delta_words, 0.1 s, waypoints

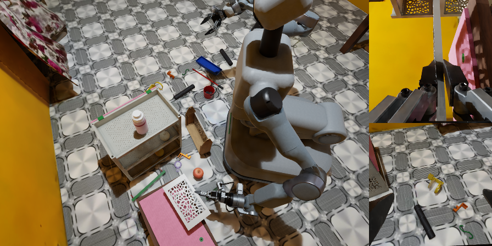R 113 831 1154, -81 57 -16, -22 -2 98, 101. L 62 1133 232, -98 1 20, 1 100 0, 9. Camera 1366, 0 87 50, 100 0 0

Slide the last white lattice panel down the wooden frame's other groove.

L right 1 up 62 tipaway 0 close 9
